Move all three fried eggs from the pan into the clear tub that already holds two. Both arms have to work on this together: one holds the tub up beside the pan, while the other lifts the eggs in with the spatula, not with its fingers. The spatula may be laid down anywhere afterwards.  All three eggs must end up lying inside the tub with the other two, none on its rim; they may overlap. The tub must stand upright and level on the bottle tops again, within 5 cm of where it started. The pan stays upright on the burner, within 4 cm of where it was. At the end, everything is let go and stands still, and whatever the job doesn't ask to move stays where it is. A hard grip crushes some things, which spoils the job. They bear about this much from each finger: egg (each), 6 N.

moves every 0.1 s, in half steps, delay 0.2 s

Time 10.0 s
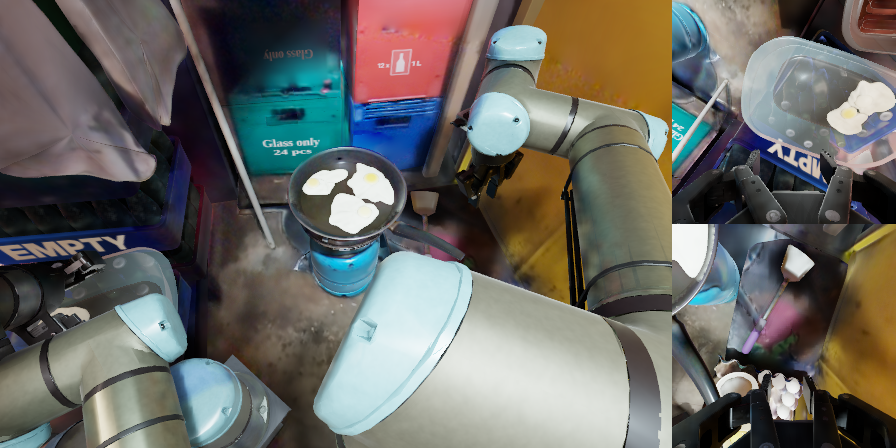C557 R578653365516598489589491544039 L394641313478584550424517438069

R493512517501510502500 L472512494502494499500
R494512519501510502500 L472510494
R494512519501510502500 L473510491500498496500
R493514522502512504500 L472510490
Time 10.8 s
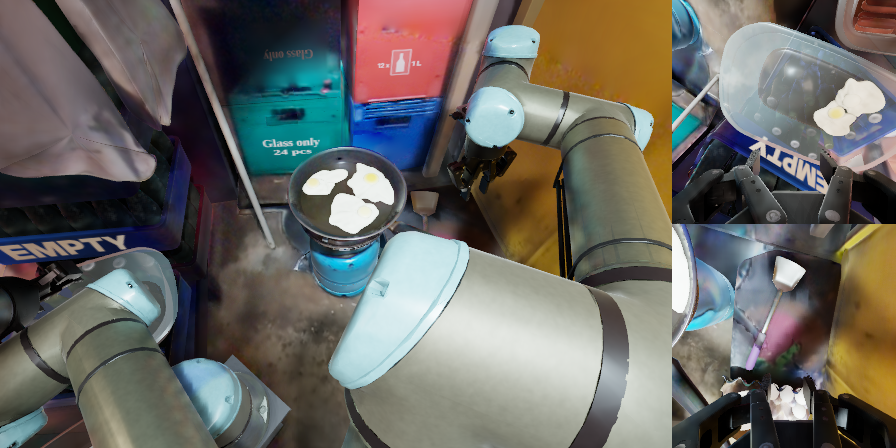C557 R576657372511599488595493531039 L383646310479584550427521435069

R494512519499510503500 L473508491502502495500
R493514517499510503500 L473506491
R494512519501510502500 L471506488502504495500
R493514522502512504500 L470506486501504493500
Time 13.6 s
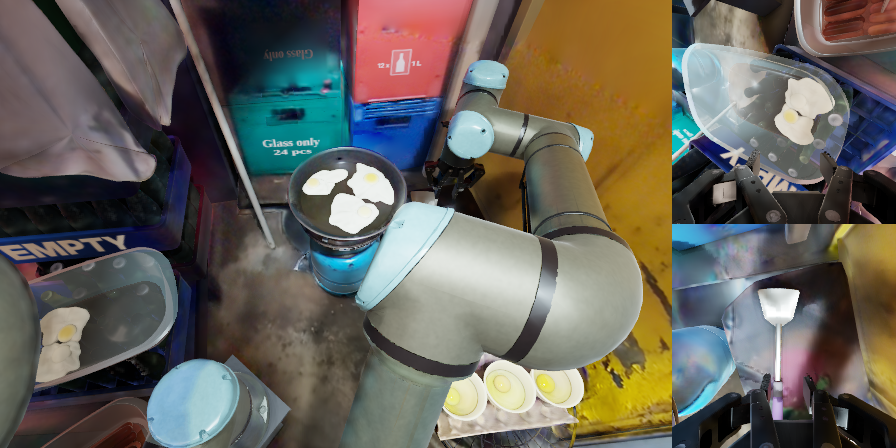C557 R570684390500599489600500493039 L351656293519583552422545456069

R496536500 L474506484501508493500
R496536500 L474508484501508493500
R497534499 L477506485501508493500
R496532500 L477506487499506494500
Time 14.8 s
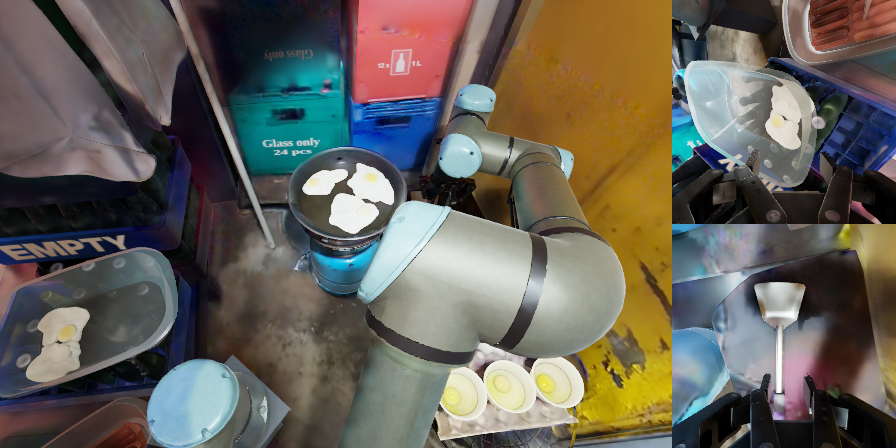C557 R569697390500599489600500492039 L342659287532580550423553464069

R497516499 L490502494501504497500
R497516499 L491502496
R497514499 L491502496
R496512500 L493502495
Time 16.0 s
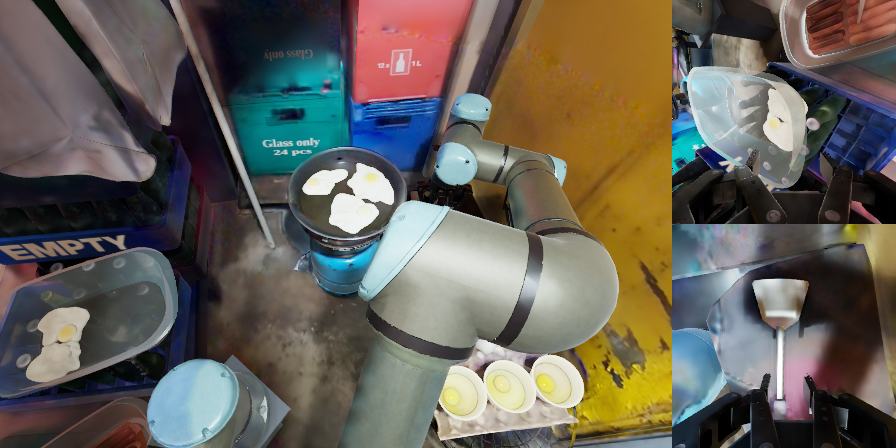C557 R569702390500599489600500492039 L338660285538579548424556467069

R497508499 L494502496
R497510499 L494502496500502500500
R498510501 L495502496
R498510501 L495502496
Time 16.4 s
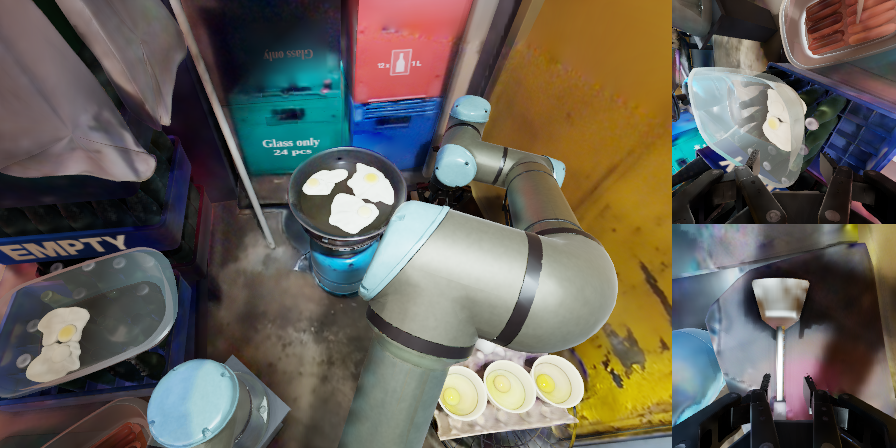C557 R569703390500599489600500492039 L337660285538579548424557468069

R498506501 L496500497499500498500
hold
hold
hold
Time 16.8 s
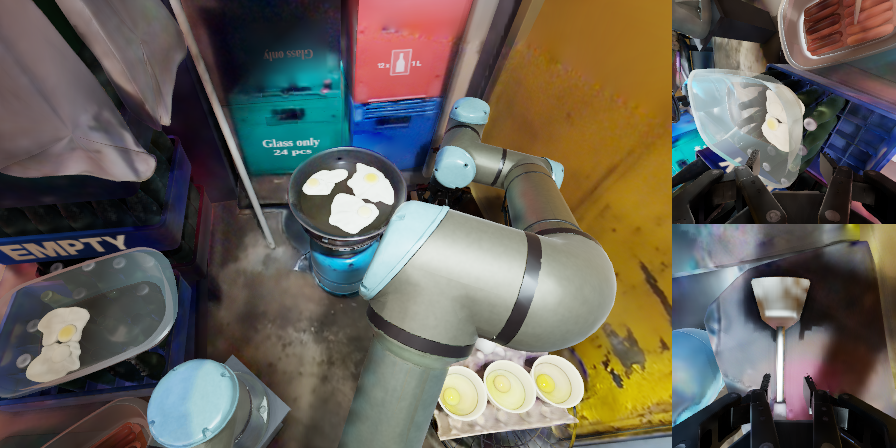C557 R569704389499599489600500492039 L337660284539579548424557468069

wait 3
R497510499 L503510505
R496520500 L508520512
R493528499 L513528516
R493526499 L512526514
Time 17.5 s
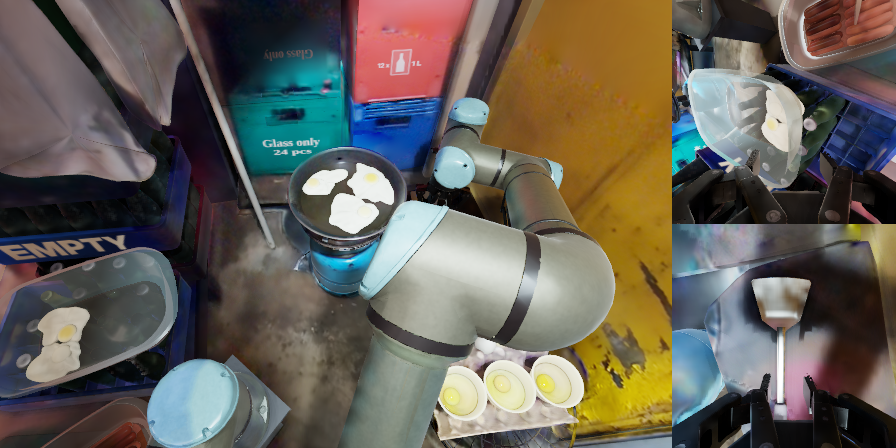C557 R568705390499599489600500492039 L337661285539579548424557468069

R493526499 L509524513
R494528501 L510526515500498500500
R495532498 L513528516
R495532498 L513528516
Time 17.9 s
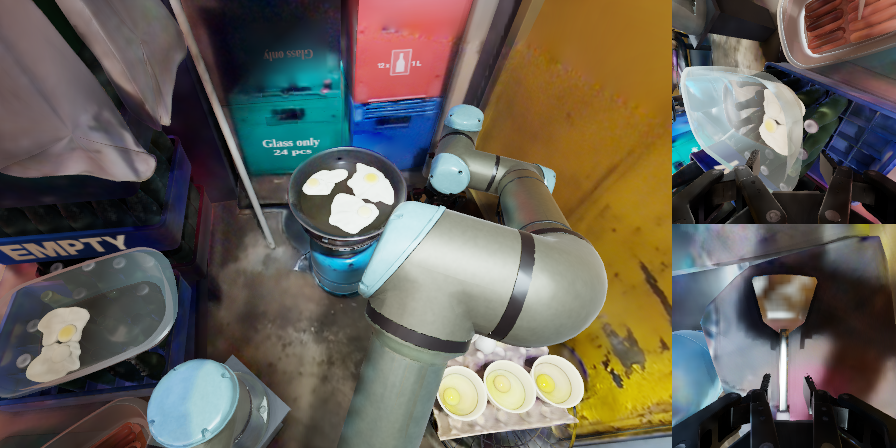C557 R567709390500599489600500492039 L339666287539579548424557468069

R495528498 L512524514
R496524500 L509520513
R497522499 L511520512
R497522499 L508518512502498499500
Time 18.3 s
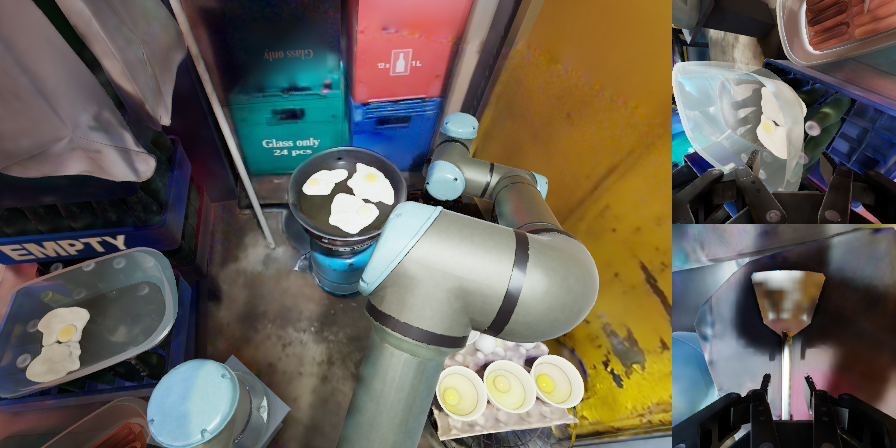C557 R566714390500599489600500492039 L341670290539579548424557468069

R496520497 L510518511
R496518497 L507516510
R498518496 L509516509
R499516498 L507514510
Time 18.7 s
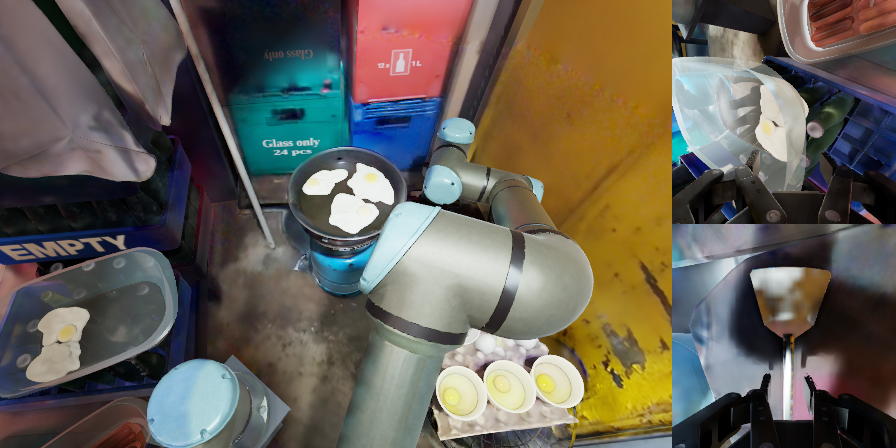C557 R566718390500599489600500492039 L342673292538578549425557467069

R499514498 L506512508
R499512498 L505508506
R500510500 L505508504
R499510498 L505508506
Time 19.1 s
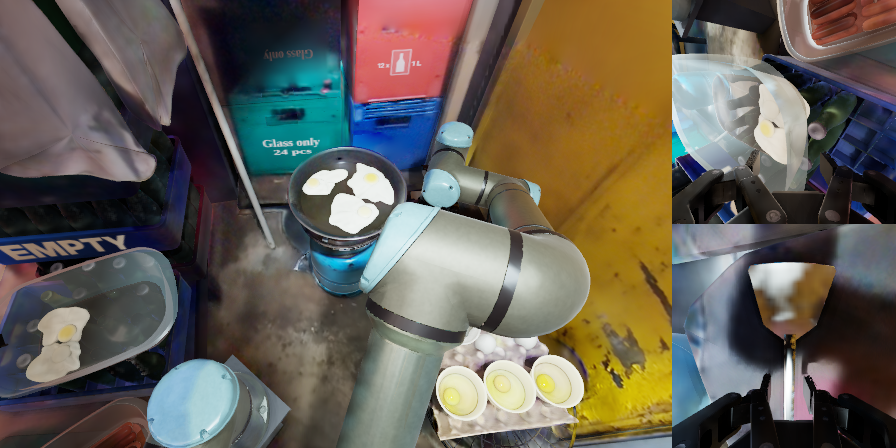C557 R566721390499599489600500492039 L343676293538578549425557467069

R499510498 L505508506
R500508500 L505508506
R499508498 L505508504
R499508498 L505506504
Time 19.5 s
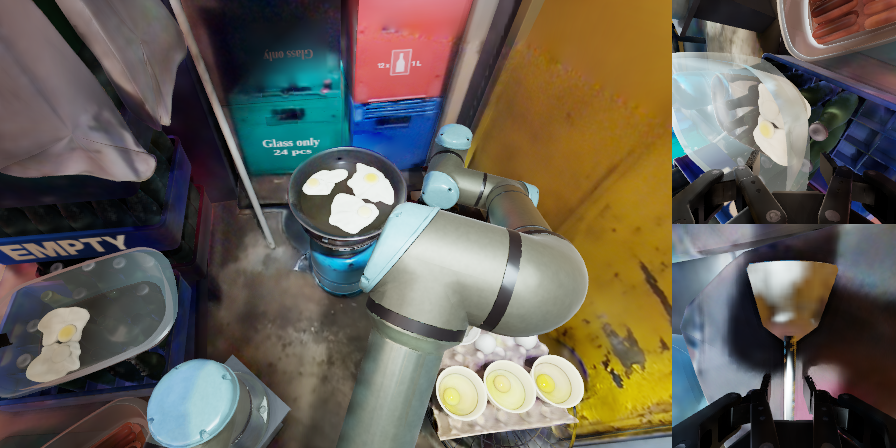C557 R566722390499599489600500492039 L344677294538578549425557467069

R500506500 L504506503
R499506498 L504504503
R499506498 L504506503
R500504500 L505504504
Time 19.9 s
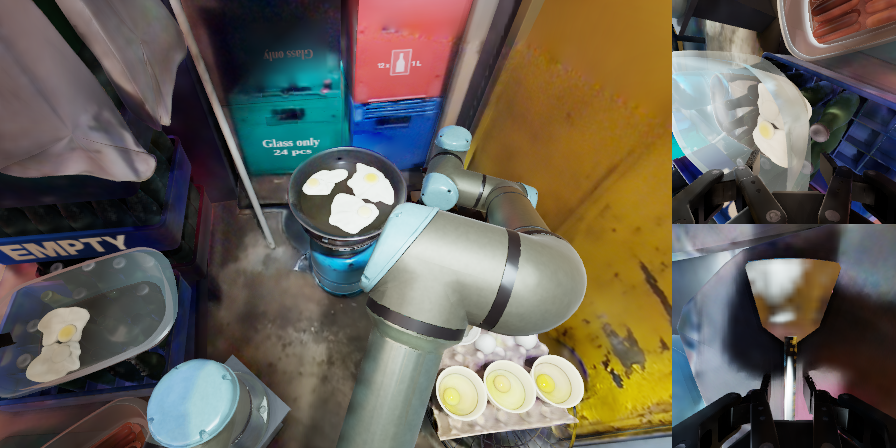C557 R566723390499599489600500492039 L344678295538578549425557467069

R499506498 L505504504
R499506498 L504504503
R500506500 L504506503
R501506497 L502506504
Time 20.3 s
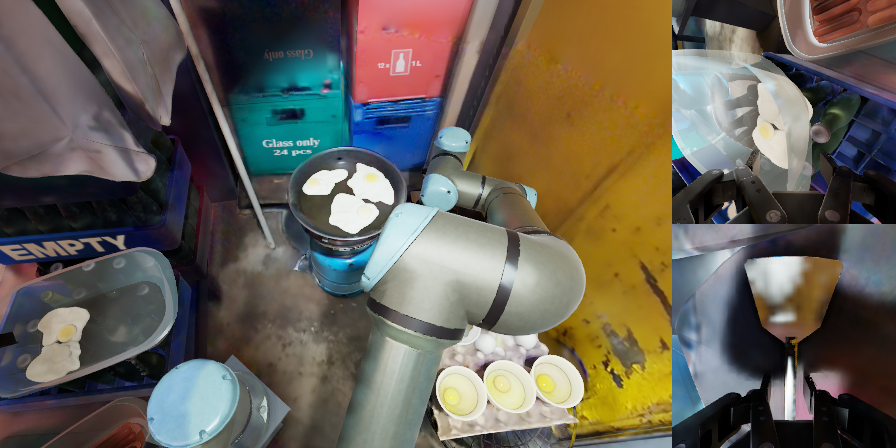C557 R566724390499599489600500492039 L345679295538578549425557467069

R501506497 L505506504
R500504500 L504504503
R499506498 L504504503
R501504497
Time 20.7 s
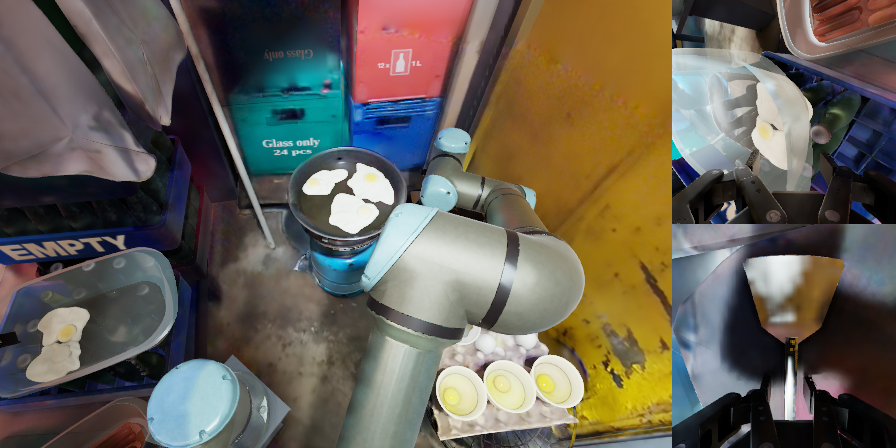C557 R566725390499599489600500492039 L345680296538578549425557467069

hold
hold
hold
R500500500500500500461 L501500502500500500460
R500500500500500500461 L501500502500500500460
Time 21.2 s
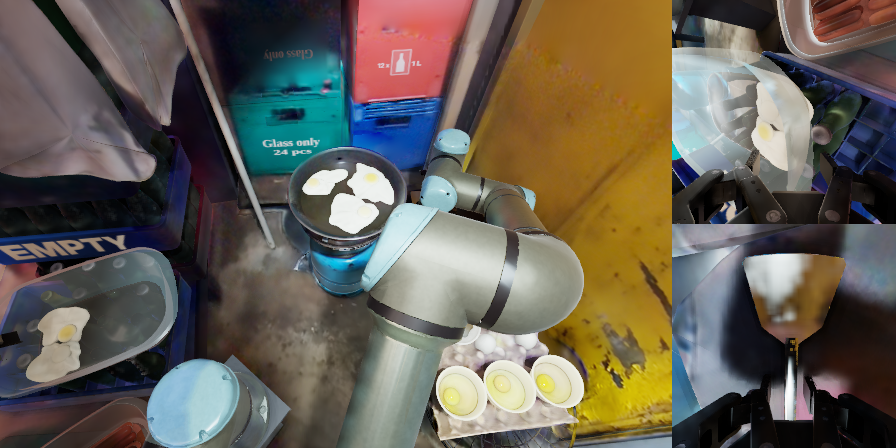C557 R566726390499599489600500492039 L345680296538578549425557467069

R500500500500500500461 L500500500500500500460
R500500500500500500477 L500500500500500500460
R500500500500500500485 L500500500500500500463
R500500500500500500485 L500500500500500500475
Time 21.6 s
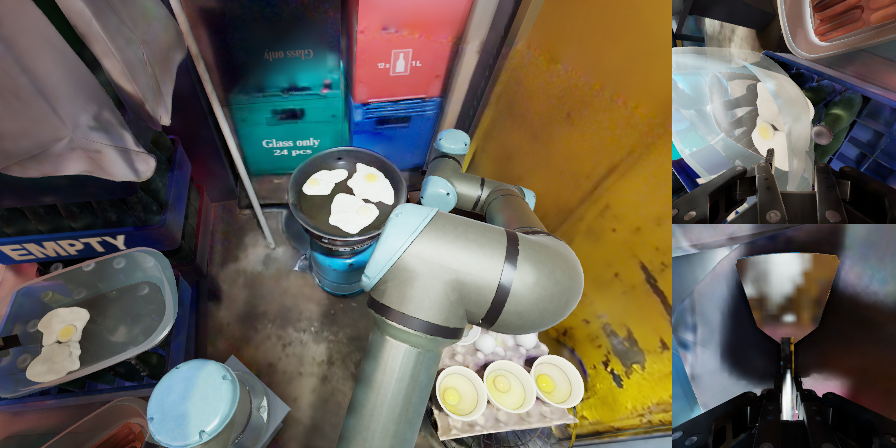C557 R566726390499599489600500492015 L345680296539578549425557467032

R500500500500500500485 L500500500500500500480
L500500500500500500480
L500500500500500500480
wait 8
R501488502 L500494500
R500476504 L500490500
R501466506 L500486500
R500460509 L499484498
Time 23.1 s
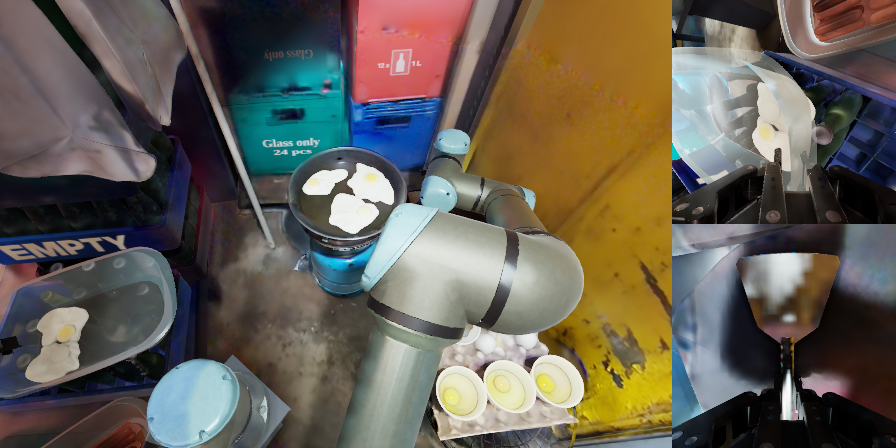C557 R566725390499599489600500492014 L346680296539578549425558467021

R500466509 L497484499
R500464509 L500484500
R500466509 L501486502
R500462509 L505484502
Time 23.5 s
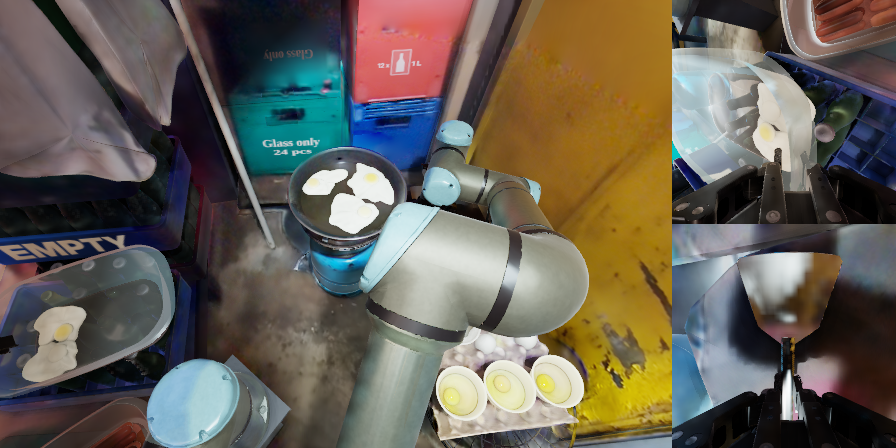C557 R566720391499599488600500492014 L346678296539578549425558467021

R500462509 L506484504
R500460509 L506484504
R500462509 L506486504
R500462509 L505484502
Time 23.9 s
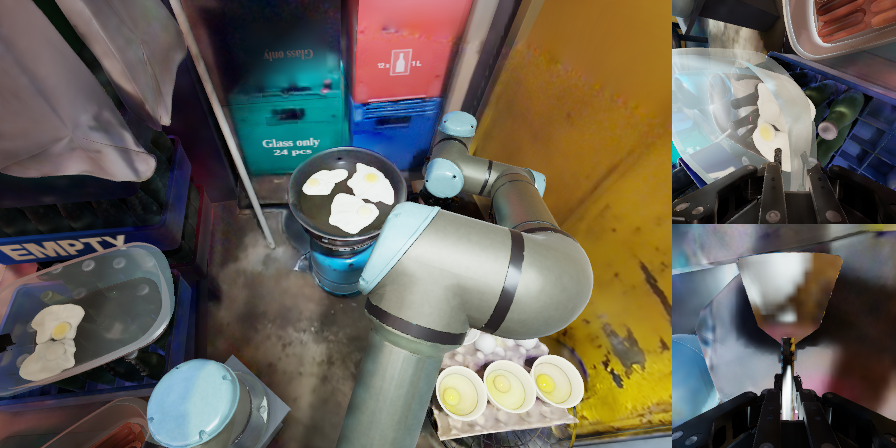C557 R566714392499599488600500492014 L346675296539578549425557467021

R499464507 L505484502
R500462509 L509488504
R501464511 L513492507
R501462511 L518496509
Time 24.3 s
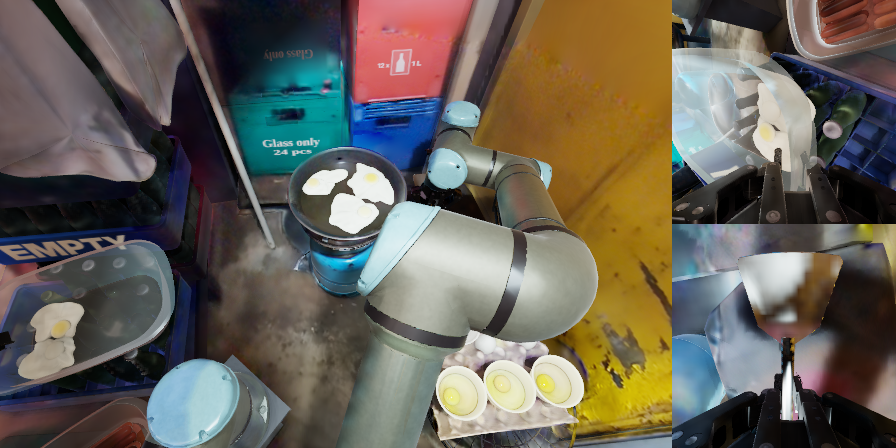C557 R566708393499599488600500492014 L347673296539578549425557467021

R503462510 L517496507
R503462510 L515494508500502500490
R504462512 L515494508
R503462510 L518494509
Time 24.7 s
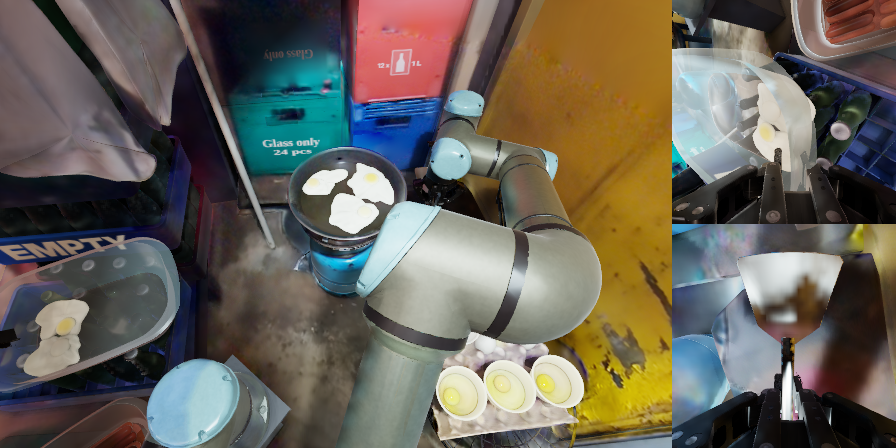C557 R567702394499599488600500492014 L350672297539578549425557467021

R503464510 L517496507
R505464509 L517494507
R505464511 L517496507
R506462512 L517496507
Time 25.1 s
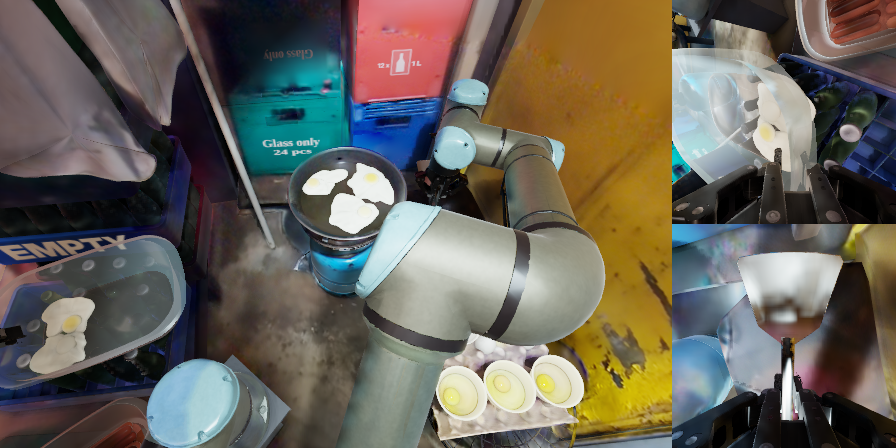C557 R567697396499599488600500492014 L353671299539578548425558468021

R508464512 L515496508
R508464512 L517496507500502500490
R507466510 L518496509
R508464512 L518496509
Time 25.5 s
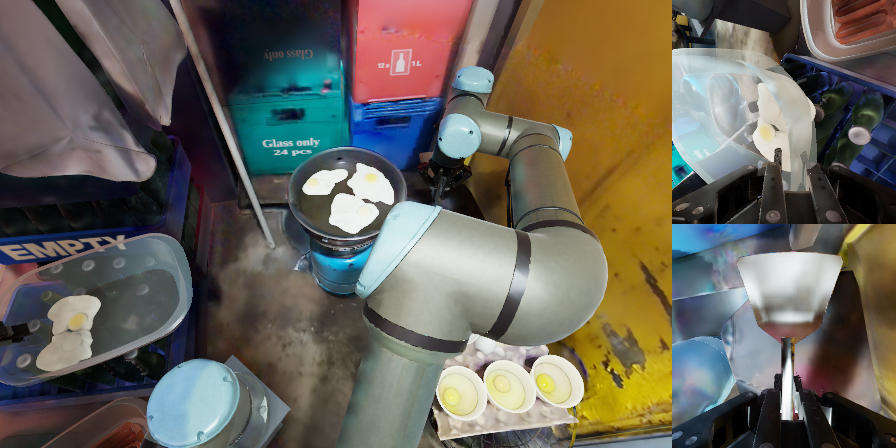C557 R568691397499599489600500492014 L356671300539578548425558468021

R507468510 L517496507
R507468510 L517496507
R507470510 L517496507
R507468510 L517496507501502502490
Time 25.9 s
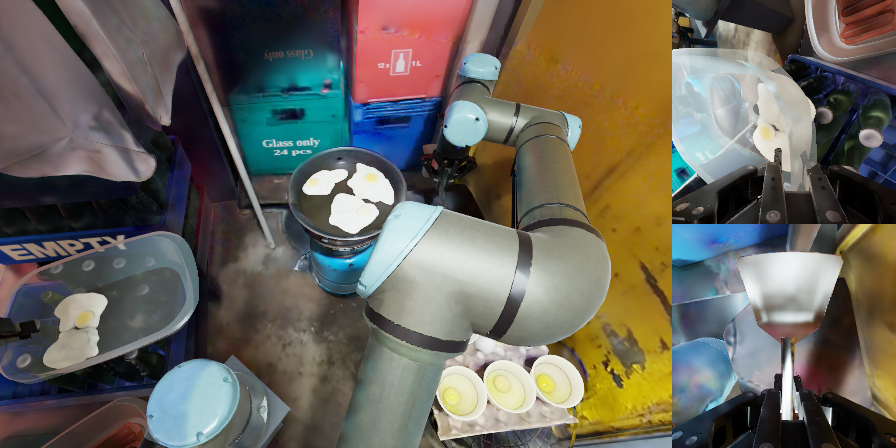C557 R570685399499599489600500492014 L359670301540578548425558468021

R507470510 L517496507
R507470510 L517496507
R510470511 L517496507
R509470509 L515496508
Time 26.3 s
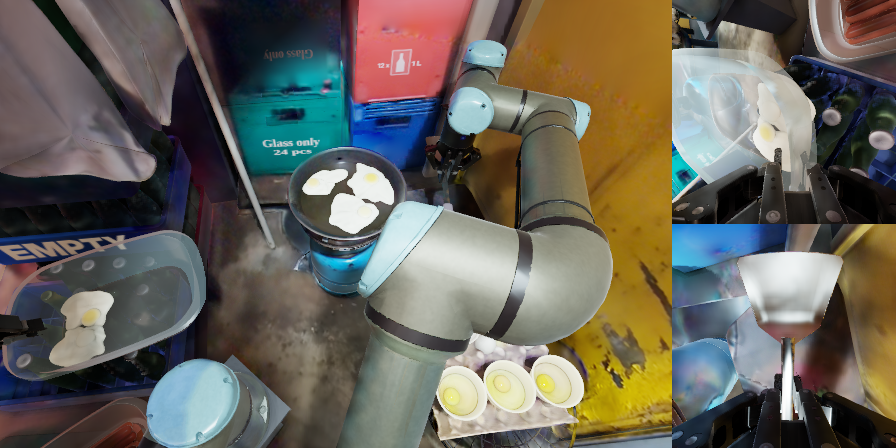C557 R571679401499599489600500492014 L362670302540579548424557469021

R507472510 L515496508
R505472509500502500490 L517496507500502500490
R503472510 L517496507
R503470510501504502490 L518498509
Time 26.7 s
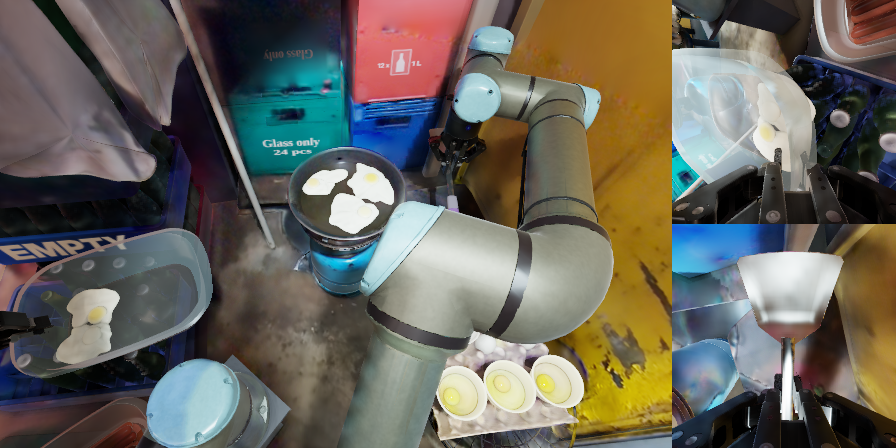C557 R572674403499599489600500492014 L365670303540579548424557469021

R503470510 L517498507
R503470510500504500490 L518496509500502500490
R502470508 L519496506
R501468511500504500490 L520498508
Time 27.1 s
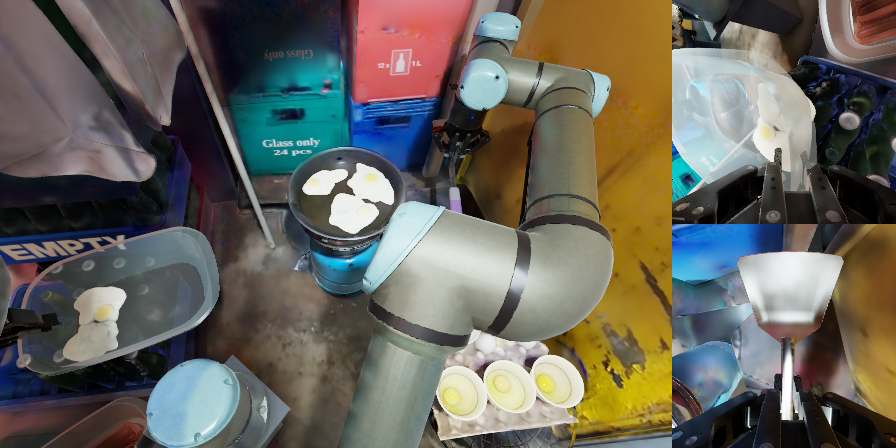C557 R573668404498599489600501491014 L369669304540579547424557470020

R498472510 L516498505
R488476508501508502490 L518496509500502500490
R479482504500514500490 L522496509
R472482503500518500490 L527496509500504500490
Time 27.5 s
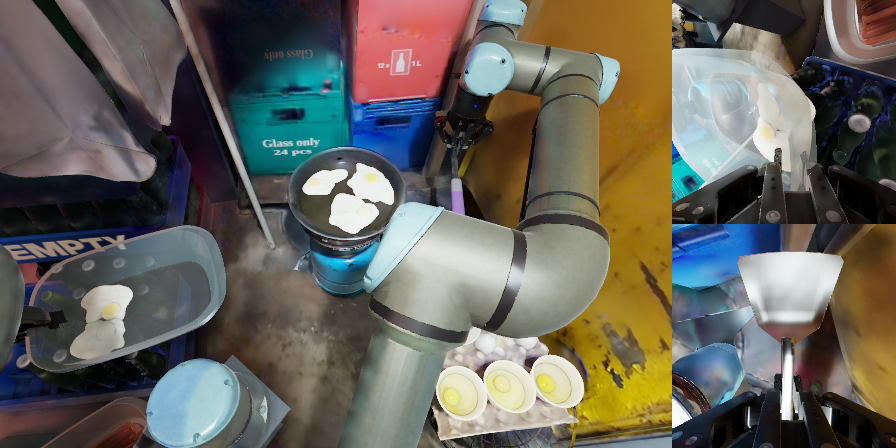C557 R573663406498599489599501488014 L372669305541579546424557470020

R471478504500516500490 L527496509
R472476503501516502490 L527496509503504501490
R479480502501512502490 L520498508
R478488500501512502490 L520498508500504500490
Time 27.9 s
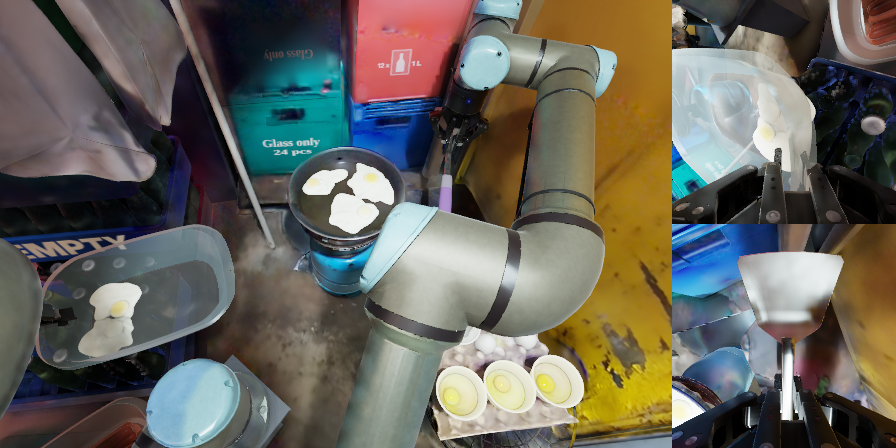C557 R568660407497599489597501477014 L377668307542579546423557472020

R472492499501514502490 L522496509
R463494499501518502490 L529496508500504500490
R465494498500518500490 L527498509
R465494498500516500490 L527498509500504500490
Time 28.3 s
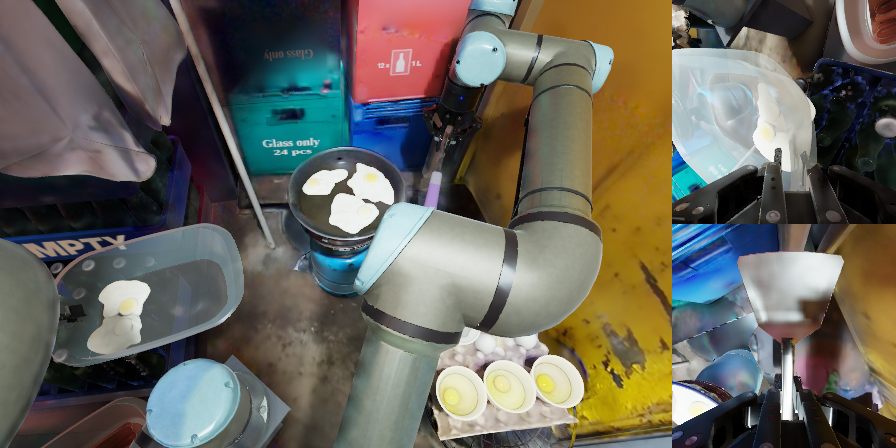C557 R564659406495599490595502470014 L380668308543579545422557473020

R477494498500510500490 L519498506
R477494498501512502490 L519496506500504500490
R472494499501514502490 L522498507
R465496498501518502490 L529498508502504499490
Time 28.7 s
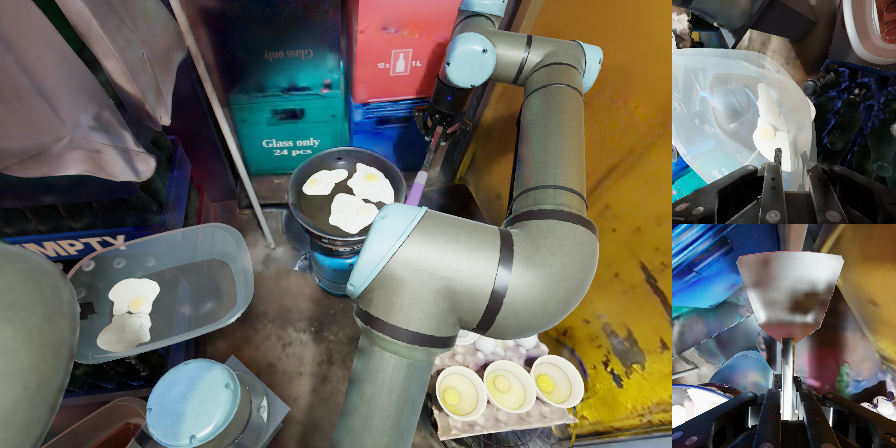C557 R559659406493599490592502461014 L385668309543579544422557475020

R465496498501516502490 L527498509500504500490
R467496497501516502490 L527498509500506500490
R477494498500512500490 L519498506
R475494499502512499490 L519498506
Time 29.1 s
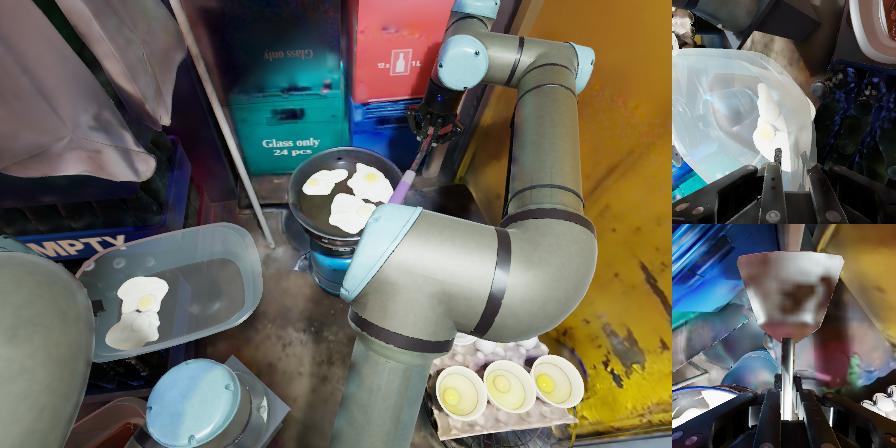C557 R553659405491599491588503452014 L389668311545578543422557477020

R472494499502514499490 L522498507501504502490
R464498496501516502490 L529498508
R465494498501516502490 L529498508500506500490
R465496498501516502490 L529498508
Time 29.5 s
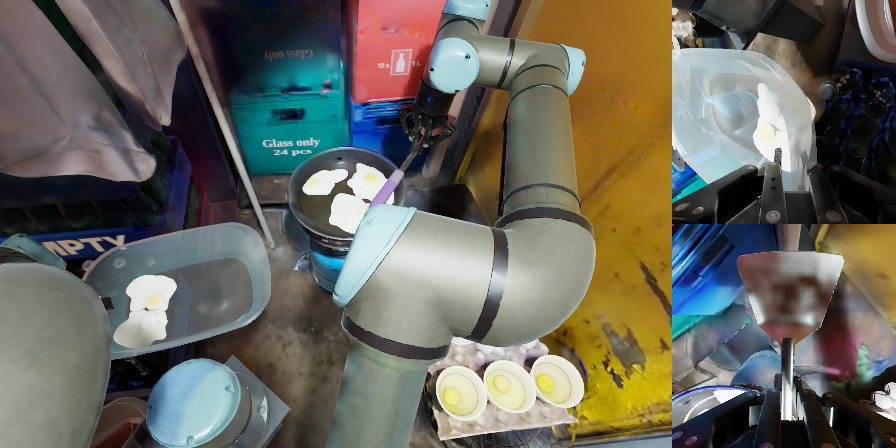C557 R549659405490599492583503445014 L393668312545579542421557479020

R477496498500512500490 L519498506
R477496498500512500490 L519498506502504499490
R474494498500514500490 L520498508
R465496498501518502490 L529498508500506500490
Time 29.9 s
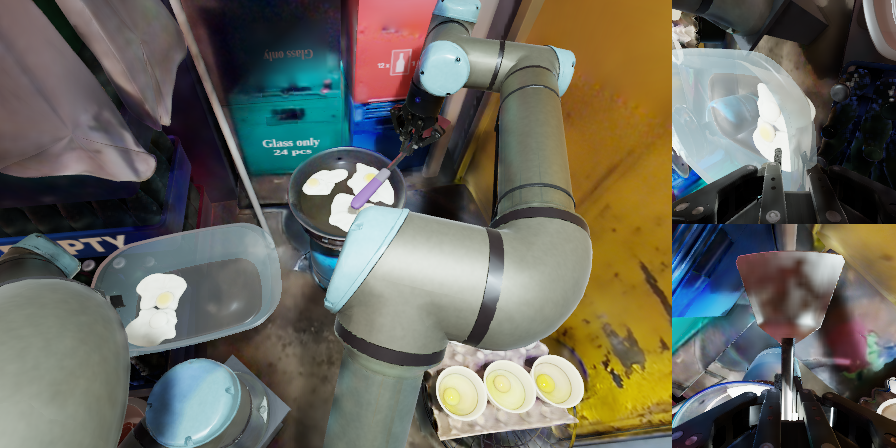C557 R543659404489599493578504437014 L397667313546579541420557480020

R465494498501518502490 L529498508
R465496498501518502490 L529498508501506502490
R477496498500510500490 L519498506
R477496498500510500490 L519498506
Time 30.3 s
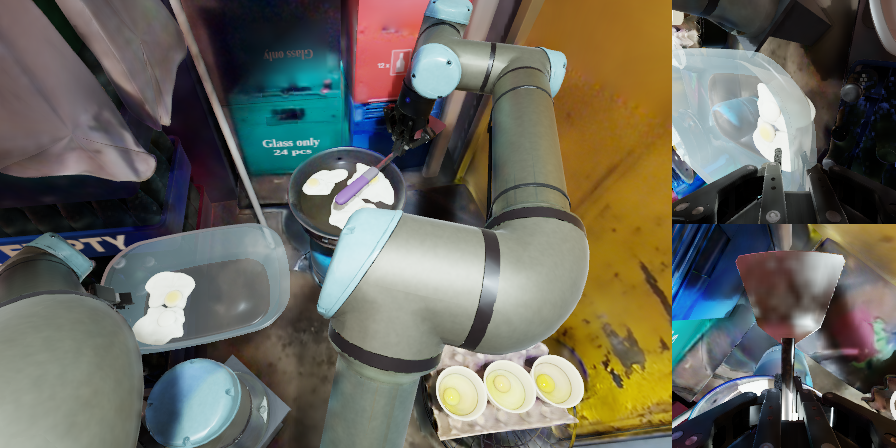C557 R538659404487599494571505429014 L402667314548579539420557483020

R474496498500512500490 L522498507500504500490
R467498497500518500490 L529498508
R465494498500518500490 L527498509500506500490
R465494498500518500490 L529498508
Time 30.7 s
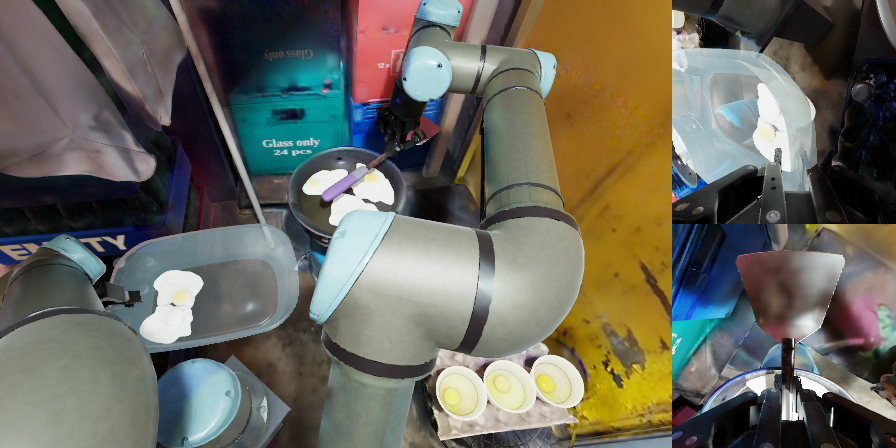C557 R533659403487599494565504424014 L406667315548579539419557485020

R465496498501518502490 L529498508500506500490
R467496497503518501490 L529498508
R465496498500518500490 L529498508500506500490
R464494496500518500490 L529498508
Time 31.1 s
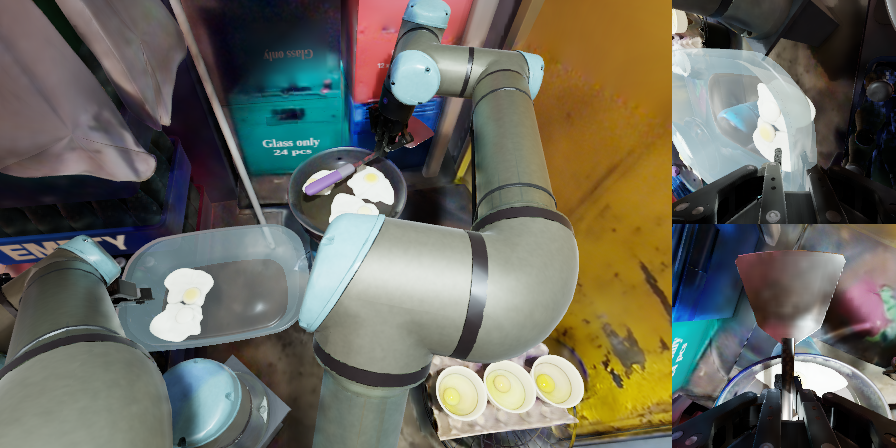C557 R527659403486599496555504417014 L411667316549579537419557487020

R465494498500518500490 L529498508502506499490
R467498497501518502490 L527498509
R465494498500516500490 L530498509502506499490
R467496497500516500490 L530498509
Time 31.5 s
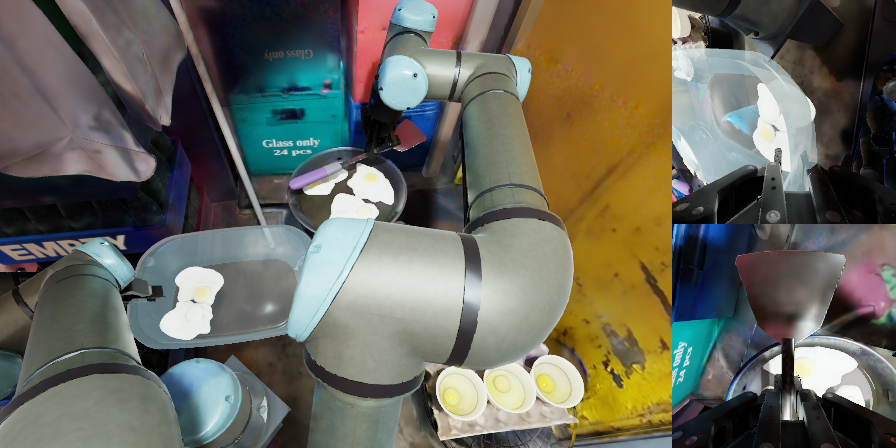C557 R521659402485599497545504411014 L416667318551579536419557490020

R465496498500518500490 L529498508500506500490
R467496497500518500490 L527498509
R465496498501518502490 L529498508500506500490
R465496498502516499490 L529500508500506500490
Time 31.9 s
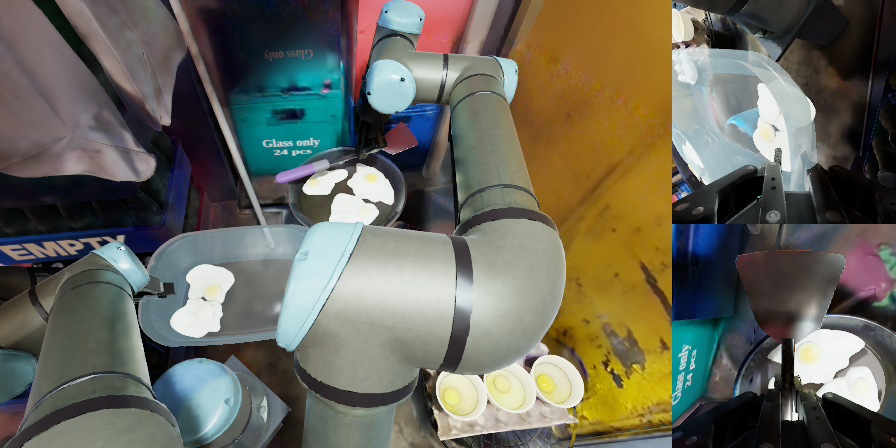C557 R516659402485599498535504407014 L421666319552578534418557492020

R465496498501518502490 L530498507500508500490
R464494496500518500490 L528500506500506500490
R467494497501518502490 L530500505500506500490
R465494498502518499490 L528500506500506500490
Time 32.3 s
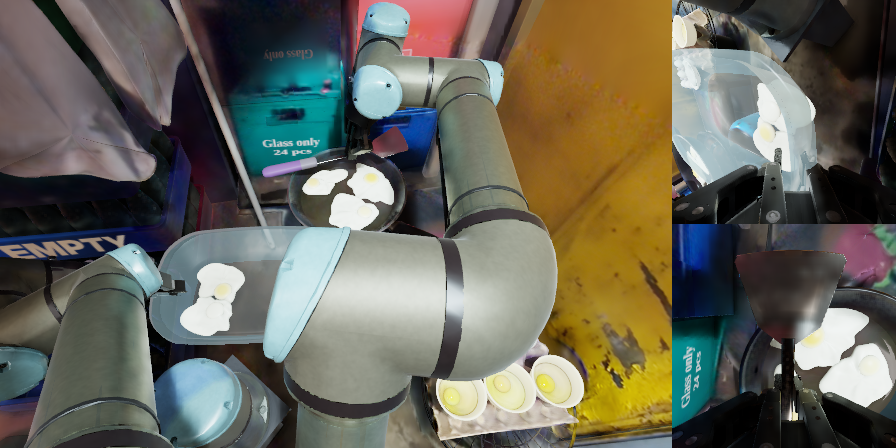C557 R509659401484599500525504403014 L427666320553579532418557495020

R467496497500518500490 L530500505500506500490
R464496496500518500490 L530500505502506499490
R467496497501516502490 L530502505502508499490
R465496498503516501490 L530502505502508499490
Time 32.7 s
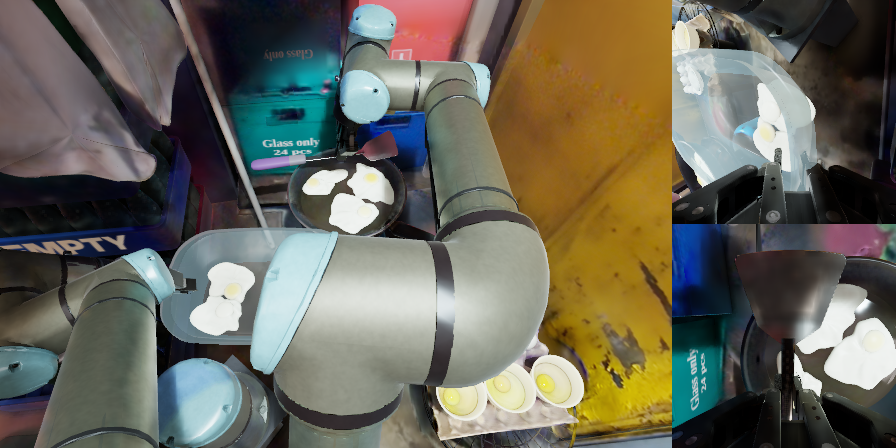C557 R503659400484599502513504401014 L432667321554579530418557498020

R467496497501518502490 L529502503500508500490
R464496496500518500490 L530502501500508500490
R467494497500518500490 L530504501500508500490
R465494498500516500490 L530506501500508500490
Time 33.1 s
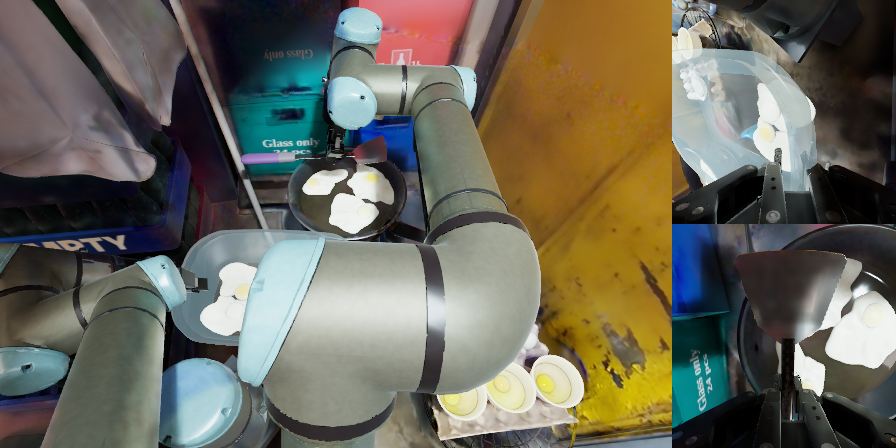C557 R498659400484599504502504400014 L437667322556578527418557502020

R467496497501518502490 L528504501500508500490
R467496497501518502490 L528504501500510500490
R467496497502518499490 L530504501501510502490
R465494498502518499490 L530506501500510500490
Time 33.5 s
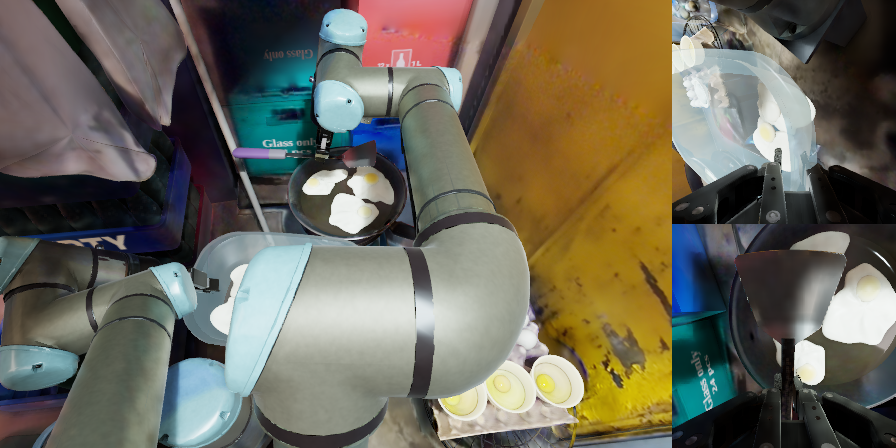C557 R492659399484599505491504400014 L442668322557578524418557507020

R465496498500518500490 L529506499500510500490
R467496497501516502490 L527506500500510500490
R479496498501510502490 L520504499500506500490
R480498497500510500490 L515502499500506500490
